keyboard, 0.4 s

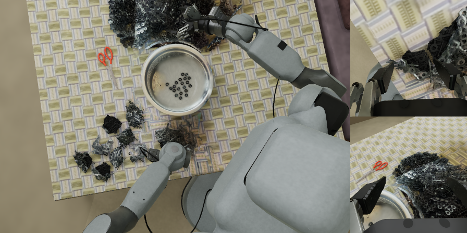R 4 1226 564, -75 56 37, 45 1 89, 100. L -7 1435 17, -1 100 -6, 21 6 98, 69. Camera 1482, 1 99 15, 100 -1 0

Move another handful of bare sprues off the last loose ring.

L> a1 f14 x2
